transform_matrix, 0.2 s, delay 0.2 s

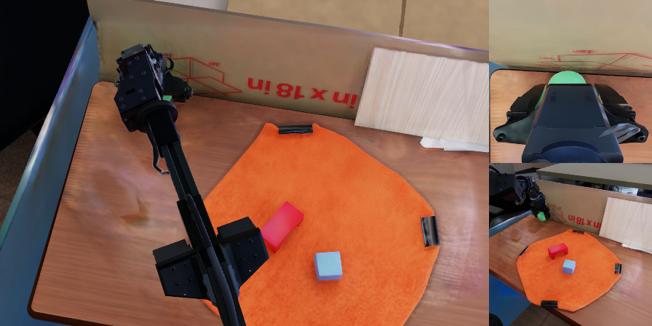R 449 242 29, 29 2 -96, 6 -100 -1, 50. Camera -12 39 972, 37 7 -92, 18 -98 0
matrix: 0.955 0.063 0.291 0.449 0.058 -0.998 0.023 0.242 0.292 -0.005 -0.956 0.029; gripper: 0.050

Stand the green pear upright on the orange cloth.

matrix: 0.957 0.057 0.284 0.449 0.053 -0.998 0.020 0.240 0.285 -0.004 -0.959 0.025; gripper: 0.051
